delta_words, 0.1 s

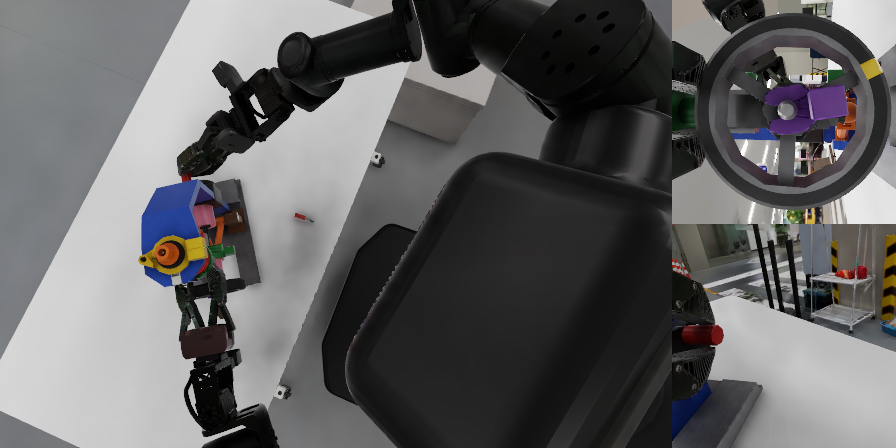R -309 830 255, -76 49 -44, 49 87 12, 21. L -254 762 64, -19 0 98, -98 0 -19, 26. Camera 958, 0 98 18, 100 0 0

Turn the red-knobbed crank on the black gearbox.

R left 1 away 1 tipaway 0 open 15 L down 4 near 1 tipaway 0 close 26
